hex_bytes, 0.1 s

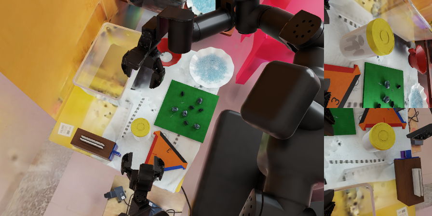R -84 1123 456, -23 88 -41, -88 -1 47, 82. L -71 1252 224, 2 56 83, 98 16 -12, 82. Camera 1317, 0 95 31, 100 0 0

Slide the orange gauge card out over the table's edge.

76187E7B17AA81D8650007EC8077D17A9769868002
